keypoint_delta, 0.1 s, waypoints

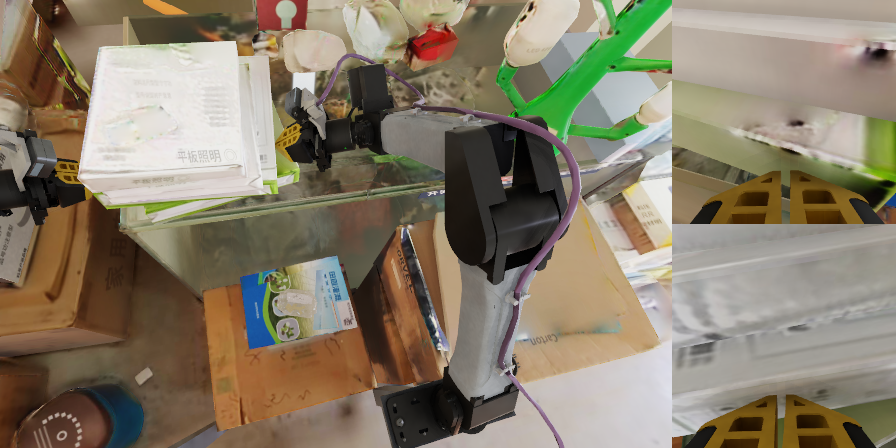R -37 534 390, -93 36 0, 2 4 100, 0. L -336 537 301, 81 37 45, 48 4 -88, 0. Camera 615, 11 91 41, 99 -12 0

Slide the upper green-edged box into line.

R472492497499495490496492490 L540499497510490487512492488
